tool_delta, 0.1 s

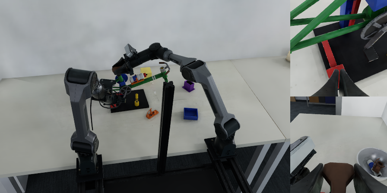R -134 774 1084, -90 38 -20, -22 1 98, 37. L -155 918 1016, 12 74 66, 98 0 -18, 0. Camera 1000, 1 66 75, 100 -2 0

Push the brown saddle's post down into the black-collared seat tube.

R489500500500501499463 L500500500500500500500
